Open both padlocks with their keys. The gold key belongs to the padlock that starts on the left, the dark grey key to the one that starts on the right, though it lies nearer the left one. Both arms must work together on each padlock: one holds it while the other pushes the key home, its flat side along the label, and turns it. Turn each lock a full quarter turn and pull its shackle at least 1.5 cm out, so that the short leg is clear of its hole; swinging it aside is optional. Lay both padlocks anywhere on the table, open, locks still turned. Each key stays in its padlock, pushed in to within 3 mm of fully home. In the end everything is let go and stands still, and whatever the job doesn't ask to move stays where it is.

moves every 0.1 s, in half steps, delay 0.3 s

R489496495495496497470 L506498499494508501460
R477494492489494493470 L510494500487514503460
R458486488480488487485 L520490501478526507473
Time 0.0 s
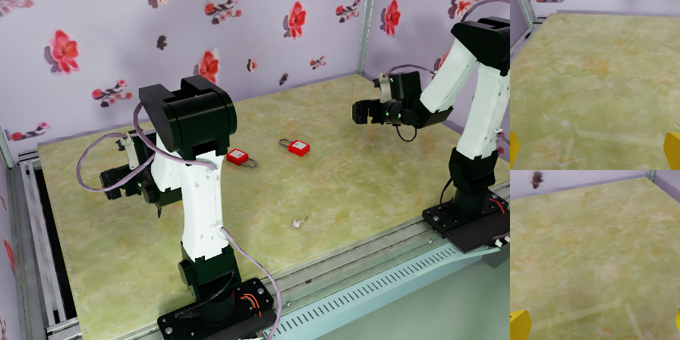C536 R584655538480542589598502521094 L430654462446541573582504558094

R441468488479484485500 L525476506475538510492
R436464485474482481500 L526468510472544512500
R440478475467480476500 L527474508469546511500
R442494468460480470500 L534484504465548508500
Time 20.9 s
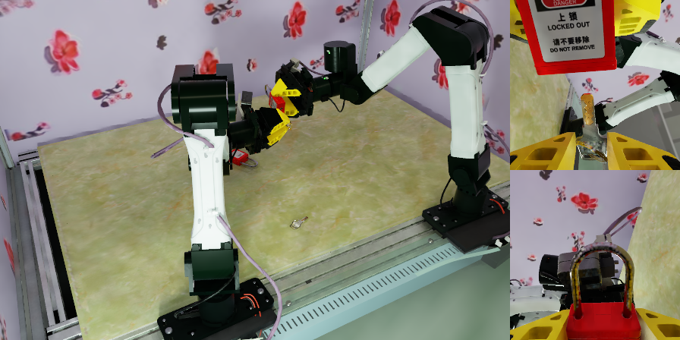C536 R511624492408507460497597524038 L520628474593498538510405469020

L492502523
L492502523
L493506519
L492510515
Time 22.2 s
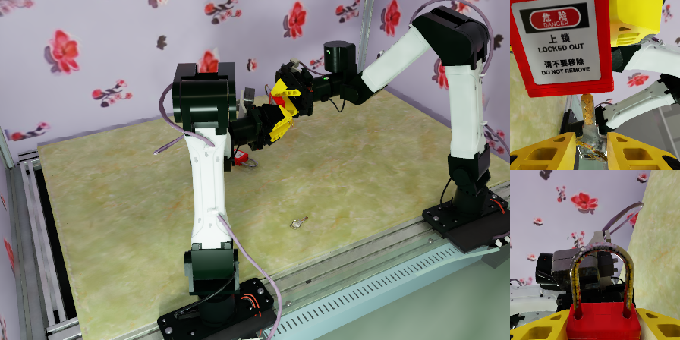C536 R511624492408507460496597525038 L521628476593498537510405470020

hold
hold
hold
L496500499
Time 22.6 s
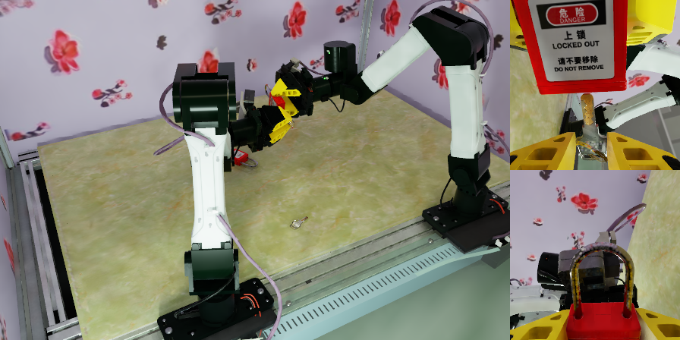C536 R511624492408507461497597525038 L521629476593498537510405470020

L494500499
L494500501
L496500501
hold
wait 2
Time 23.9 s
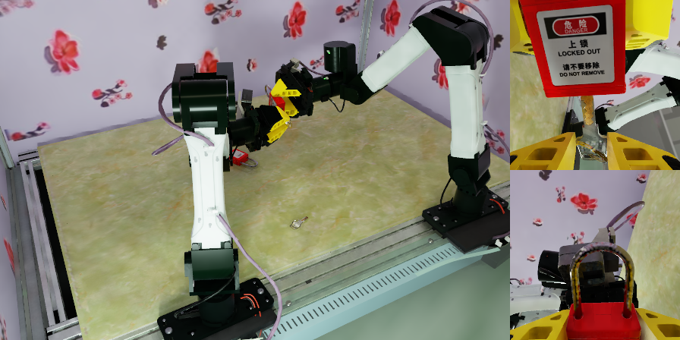C536 R511624492408507461497597524038 L520629477593498538510405470020

L500498502
hold
L498496508
L495496511
L494496515
L492498517
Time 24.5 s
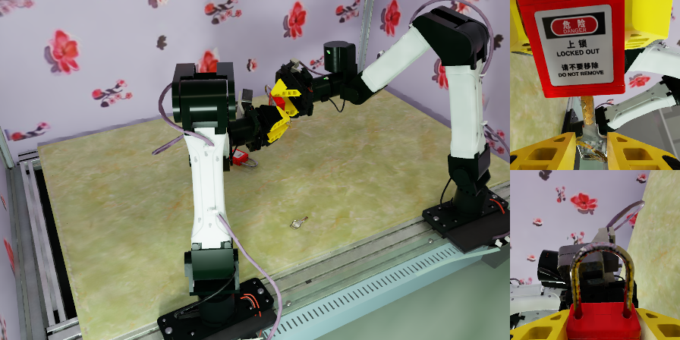C536 R511624492408507461497597524038 L520629477593498537510405470020

L492498517
L493498513
L497500505
L497498505
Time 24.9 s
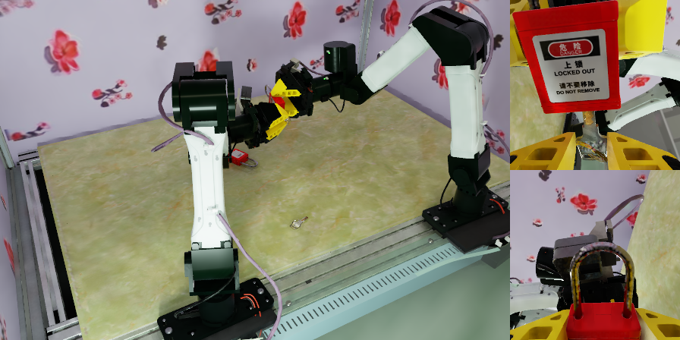C536 R511624492408507461497597524038 L519628480593498537510406468020

L497498505
L497498505
L497498505
L499498504
L499498504
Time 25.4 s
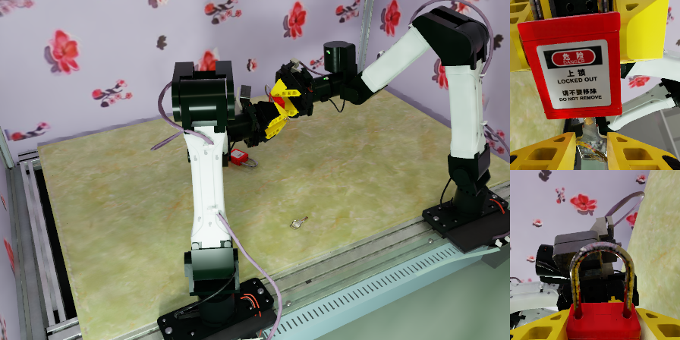C536 R511624492408507461497597524038 L519628480593498536510406469020

hold
hold
L495498511
L489496520
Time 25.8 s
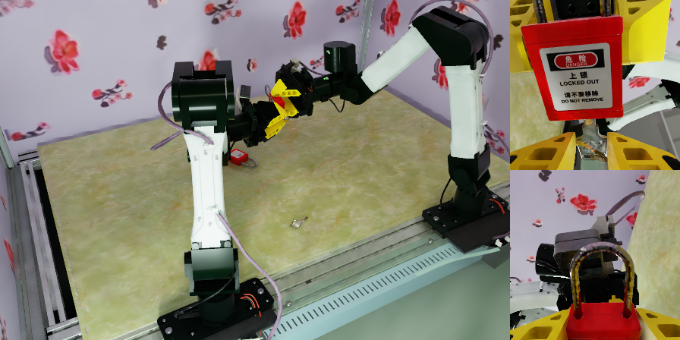C536 R511624492408507461497597524038 L519628480593498537510405469020

L488494526
L488494526
L489496518
L493496511
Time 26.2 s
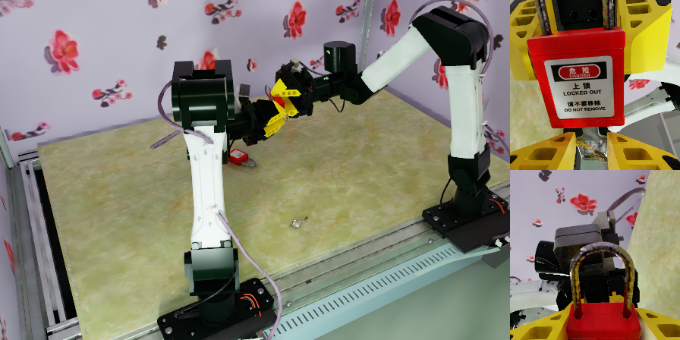C536 R511624492408507461497597525038 L518627482593498537510405470020

R499500496 L494498509502496500526
L492498508502496500526
L494498509502496500521
L496500507
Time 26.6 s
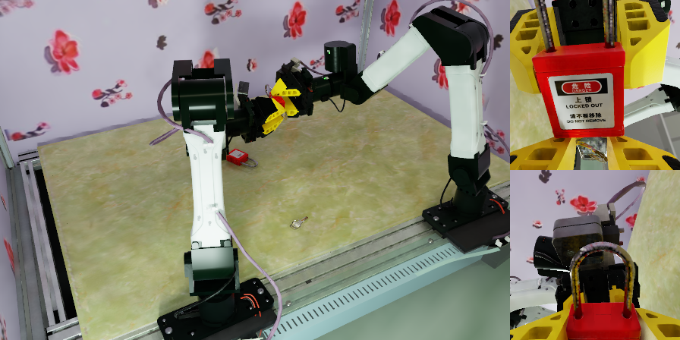C536 R511624493408507462497597525038 L518627483593499535510405470023

L499500504
hold
L478502491
L453504481
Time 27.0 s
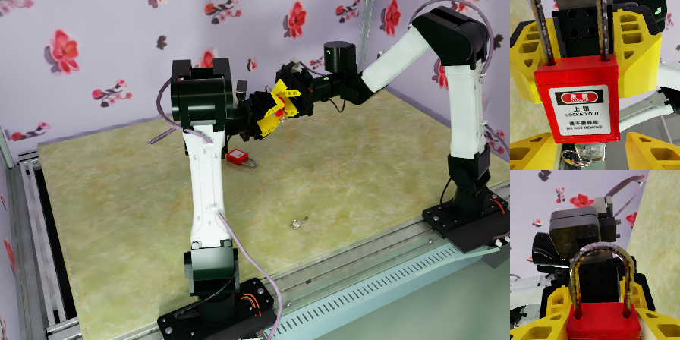C536 R511625492408507461497597524038 L517627484593498537510405469045

R501500504498512489490 L448504469505486503500
R505504505496520481490 L461504456511476505500
R508502508496530472490 L488498448519470509500
R511490507499534469490 L494476455529464515500
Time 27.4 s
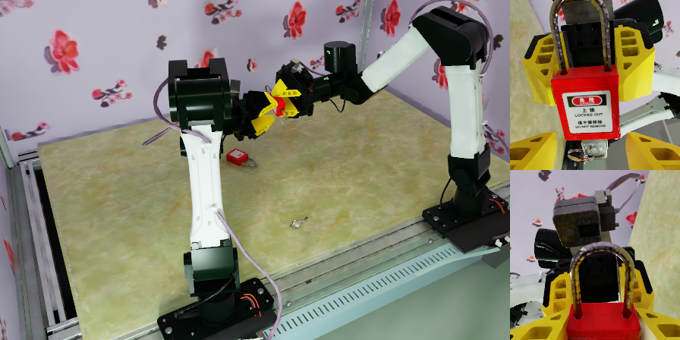C536 R511625492408508461498597523038 L509628485590499543512405471045

R511486505502536467490 L502466466537460519500
R513492507500536465490 L505470472534456521500
R514498510498538465490 L516478477530454520500
R514496512498538465490 L519480480528454521500
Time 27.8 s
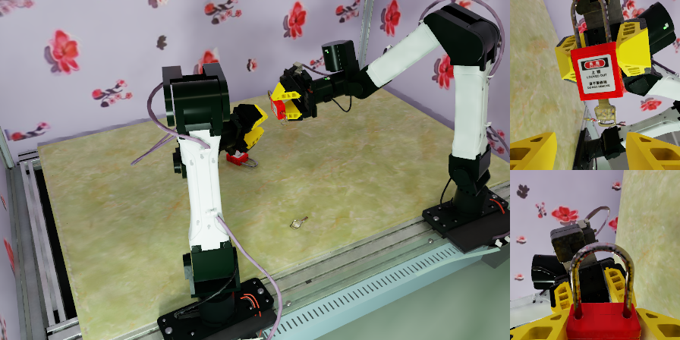C536 R512627493406521472516597518038 L506630478581501558522407471045

R513486513500538465490 L518478486527452523500
R513476515502538467490 L514476491527450523500
R513468515501540469490 L515480497523448522500
R515466516501540469490 L512488501519446523500
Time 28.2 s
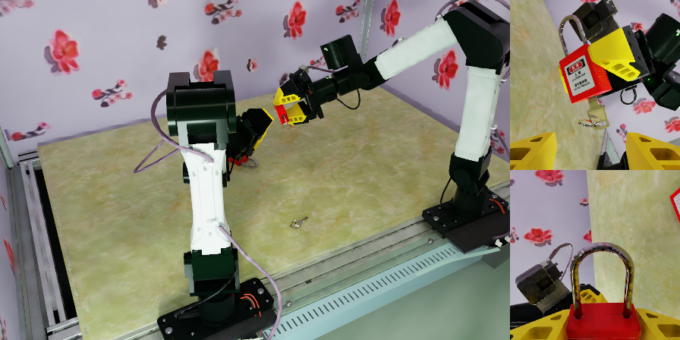C536 R514632492410540485539592510038 L510630475567502574537413469045

R517466514501540471490 L505488503517448523500
R517466514502536476490 L499488504514452520500
R517466514501534480490 L493490502512456517500
R515464514502532482490 L493490502510460517500
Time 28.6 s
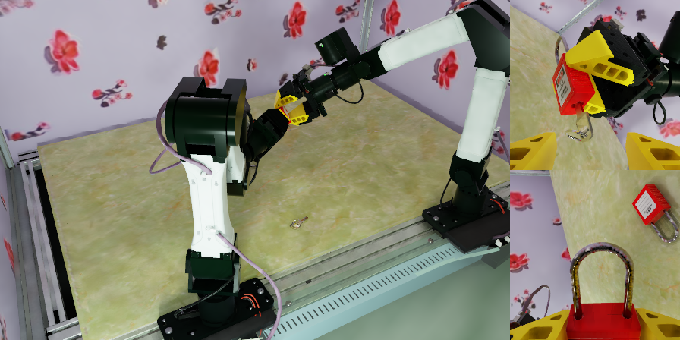C536 R516632493417556497556583502038 L515629476550502587554421471045

R514460512502530482490 L496488501509462514500
R514458512504530484490 L499488504509464514500
R510458511504524491490 L499488504508474510500
R510464511505518497490 L495488503507484506500
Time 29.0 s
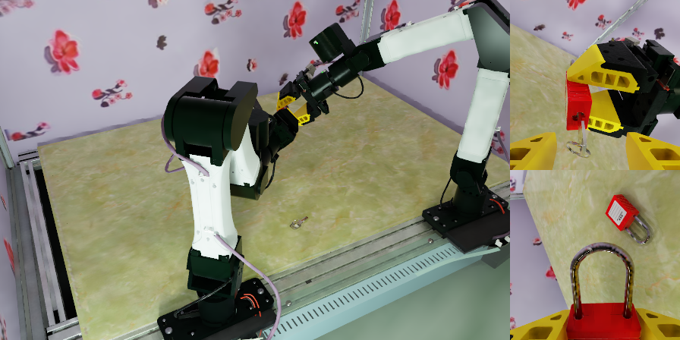C536 R518634493426568505567574493038 L516629477532503595566427480045

R507464512506514501490 L496490501505490503500
R502460511505510503490 L502490499
R500458510507508506490 L507490496
R496456509508508508490 L512490495
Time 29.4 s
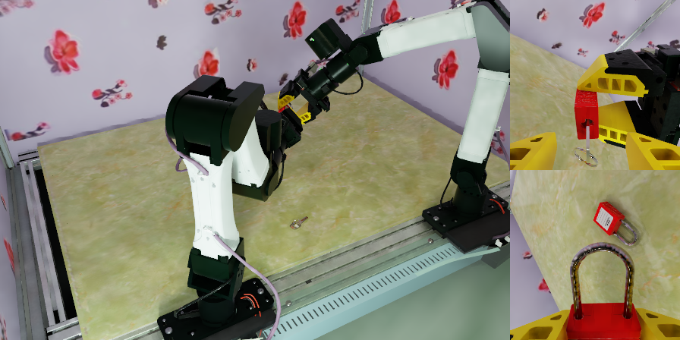C536 R519634493432573509572569488038 L515629478520502598571431487045

R496460507508506508490 L511488497
R497468503506504508490 L507488498
R497478503503502505490 L502490499
R497490503 L502490499
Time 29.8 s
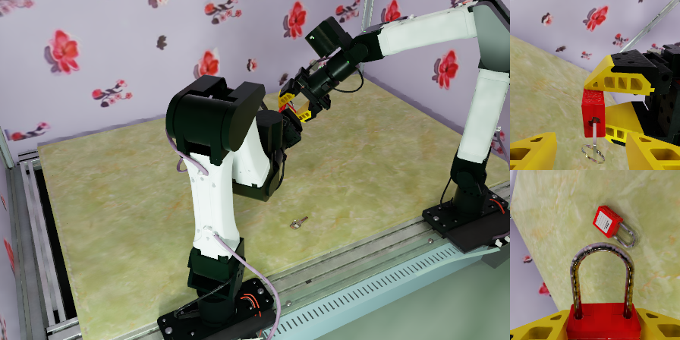C536 R519631493432572511571569487038 L516629478520502598572432487045

L502490499
L502494499
R500504500
R500504500
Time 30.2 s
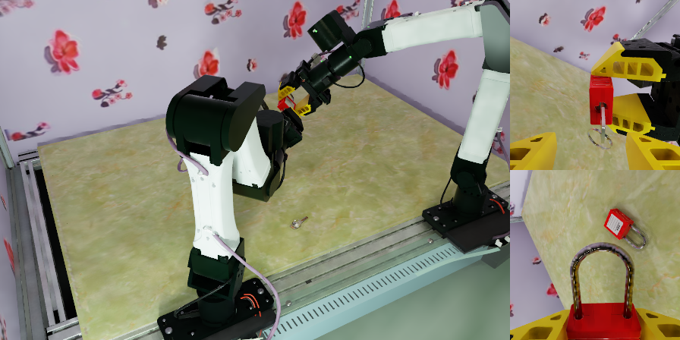C536 R519628494430570513569571488038 L516628478520501598571431486045

R500504500
R500504500
R500504500
R500504500
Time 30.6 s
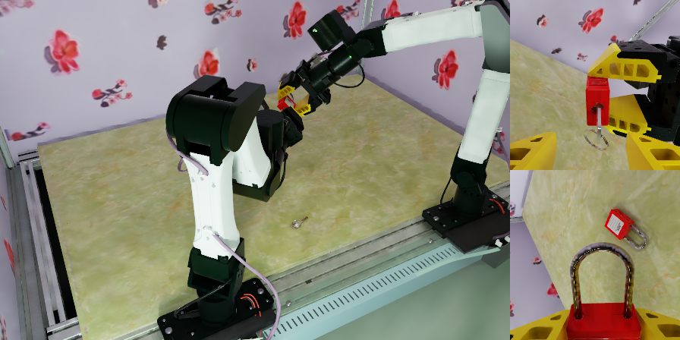C536 R519628494430570513569571487038 L516627478520500598571431486045

R500504500
hold
L507498506499502498494
L513496513497504495494
L515496522
L514504528495502497500
L512518526492502498500
L508522518490502500500
L504520509490502498484
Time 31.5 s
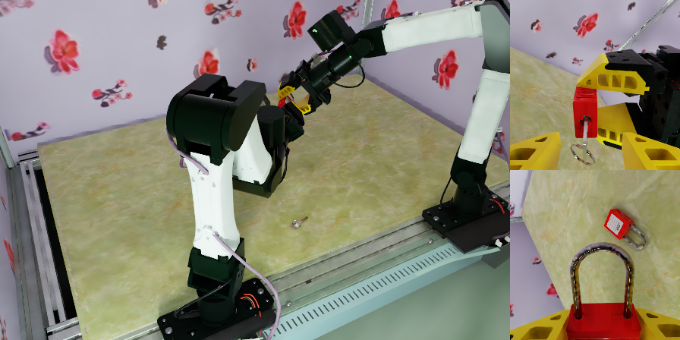C536 R519628494430570513569571487038 L517624480520497598570431483040

L503516505492502498484
L503518505492502498492
L501518504492502498500
L503518505490502498500
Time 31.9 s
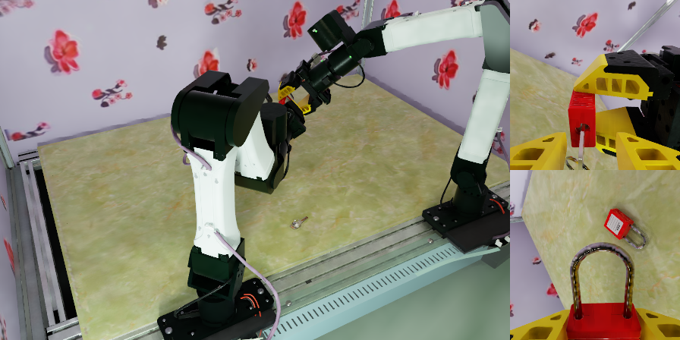C536 R519628494430570513569571487038 L518624482520497598570431484024

L501516504492502498500
L501516502492502498476
L502514500494502501476
L504508499496502499493
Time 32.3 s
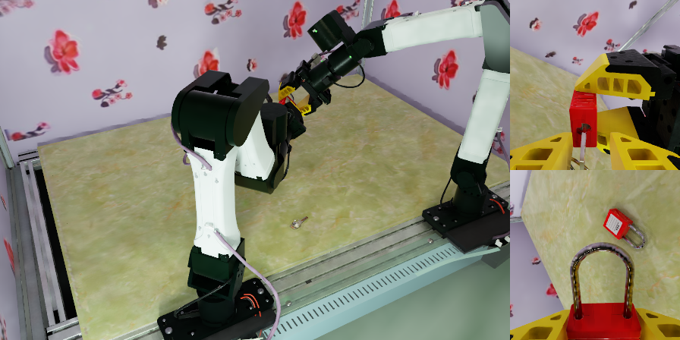C536 R519628494431571513569571487038 L518625482520499598570430484024

R496498501 L504504499
R496498501 L504504499
R496498501 L504504499
R496496501 L505504505
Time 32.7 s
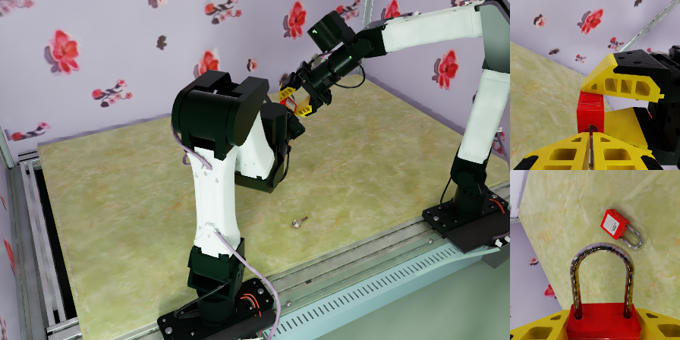C536 R519629494431571513570570487038 L518626483520500598570430486002

R496496501 L508504510
R496496501 L508502516
R494496499 L508502518
R493494494 L507500514
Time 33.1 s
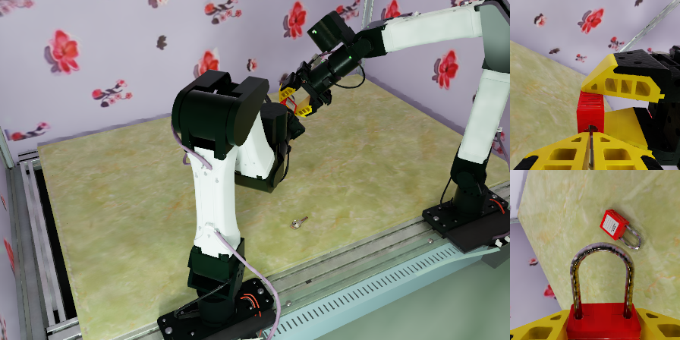C536 R520629494432572514571570487038 L518626483520501598570429487002

R492494490499496506490 L506500510509502541499
R491492487499494506490 L504498507518502580499
R491494487497494505490 L505498505524502615499
R491494487497494505490 L503500505528502632499
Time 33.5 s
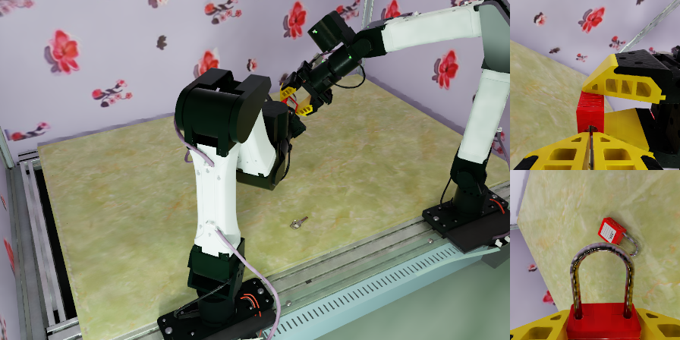C536 R520629496433572517571569486038 L518627485520501598571431487002

R493496486497494505490 L503502503529502643499
R493496486497494503490 L501504502530500647499
R497498489 L501506502530500649499
R498500489 L500508502530500651499
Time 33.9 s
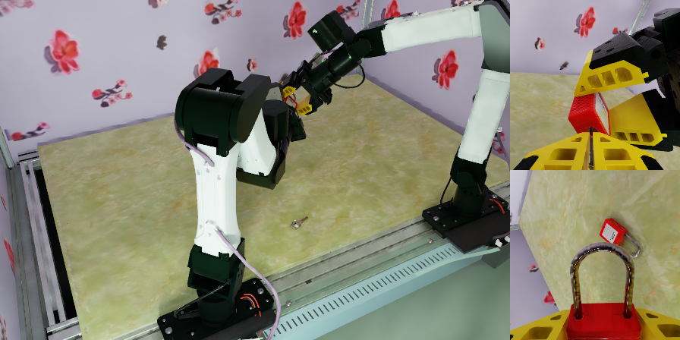C536 R520629496432571516570570487038 L519626485520500598596479480002

R500502490 L500510502530498651499
R501502488 L500510502530498651499
R503504488 L498510501520498612499
R505506489 L498510501512498571499
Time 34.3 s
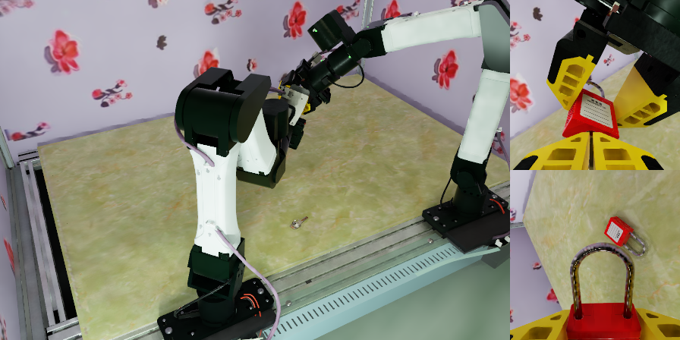C536 R519628496430570516569571487038 L519626486521500598586547481002

R505506489 L498510501507498541499
R505506489 L498510501502498525499
R505508489 L498510501502498519499
R505508489 L498510501501498515499
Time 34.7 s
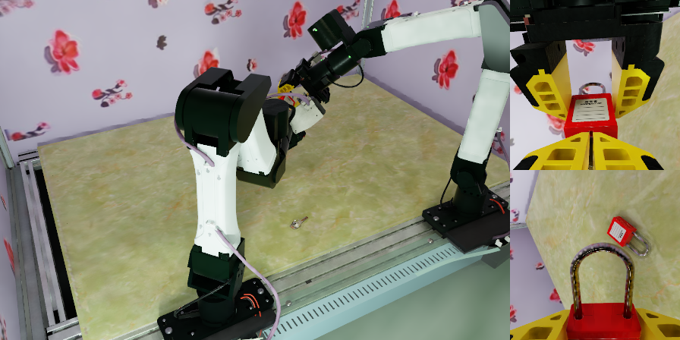C536 R518627496430569516568572486038 L519626486521500598560579487002

R505508489499496496490 L498510501499498512499
R507506489 L498510501500498510499
R506506491 L498510501500498510499
R506508491499496496490 L498510501500498508499
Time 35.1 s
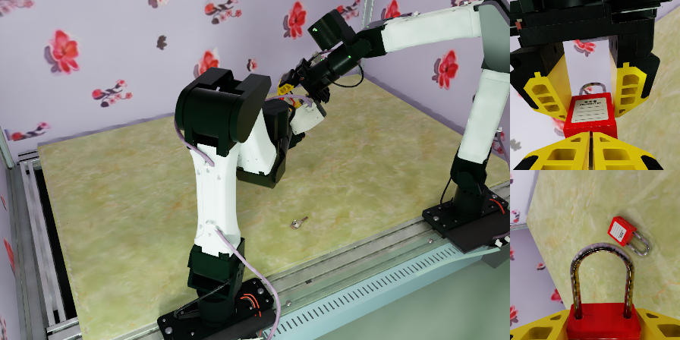C536 R518627496430569516568572486038 L519626486521500598557581487002

R505506489499496496490 L498510501500498508499
R505508489499496496490 L498510501498498508499
R506506491499496496490 L498508501498498508499
R505506489499496496490 L498510501498498508499
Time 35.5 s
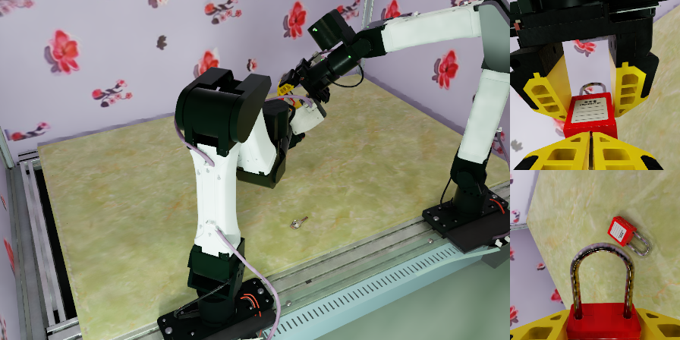C536 R518627496430569517568572486038 L519626486521500598557582488002

R505506489499496496490 L498510501498498508525
R505506489499496496490 L498510501498498508525
R507506496 L494508501499496504516
R513508507 L489498502
R513508507 L489498503501494496500
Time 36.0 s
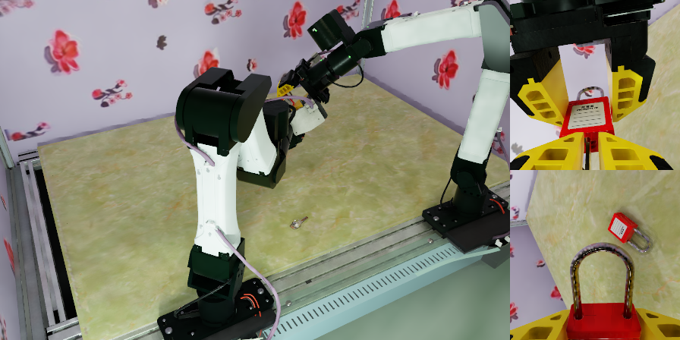C536 R518627494429569513568572487038 L520627485523502597553584486026

R513508507 L489498503501494496500
R513508507 L483498475501494496500
R513508507499504496490 L478498447501494496500
R511506507499504496490 L470496421501494494500
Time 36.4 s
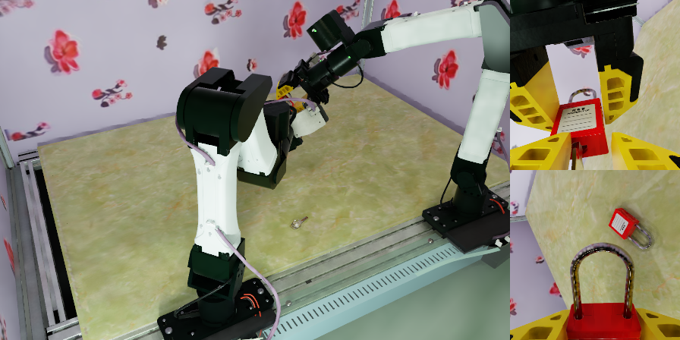C536 R518627494429569514568572488038 L520627485523502597552584486026

R511502521505510497490 L465484407504494493500
R512496544511518498490 L472478429504492491500
R520512546513514491490 L479476460506492491500
R529526542513510480490 L481478485506490491500
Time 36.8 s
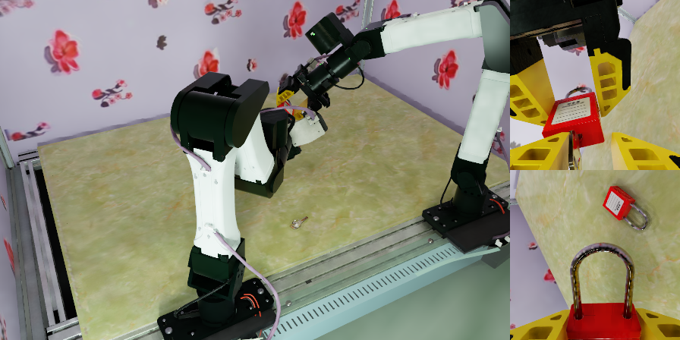C536 R517629488429571504570571489038 L518630476525505597550585483026

R543548535512502466490 L480482491506490491500
R556568526511494453490 L480482491506490491500
R562580523509490445490 L480480491507490489500
R565586522509488438490 L480480489507490489500
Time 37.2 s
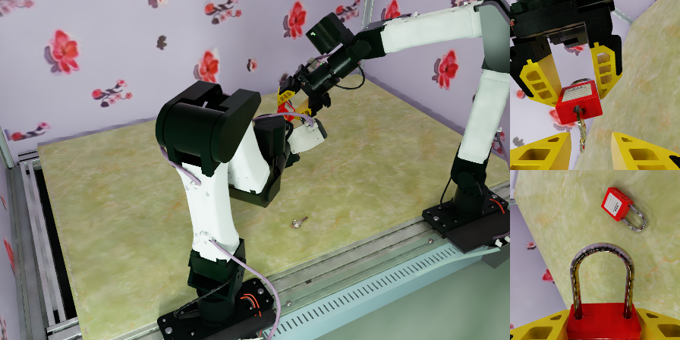C536 R519630489432573505572569491038 L518630472525505597549585483026

R571590519509486436490 L483476492509492490500
R574590516510484434490 L489474495509494490500
R579594515508484432490 L496476499506498491500
R581598515508482432490 L499482498506500493500
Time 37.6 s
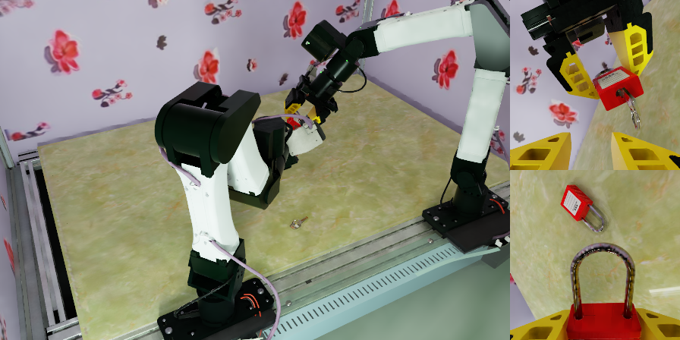C536 R525639488448585500585552499038 L516630471522505597550585484026

R566576516509488447490 L500488498503500495500
R567576512508488449490 L502496500
R563576511508488450490
R564584509508488449490
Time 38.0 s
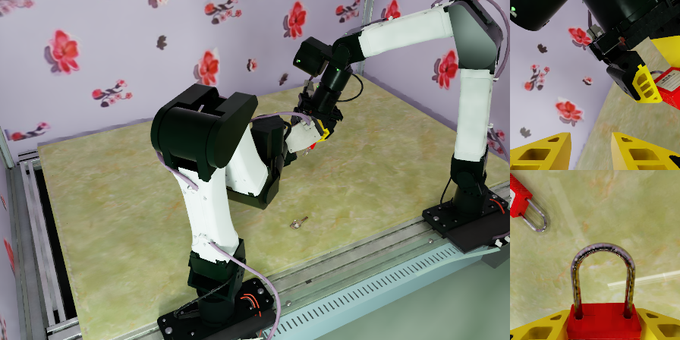C536 R532651488469595496595531508038 L515627471521502598553584487026

R564584509506488450490
R560574506507490454490
R559564504506492458490
R557558501505492460490
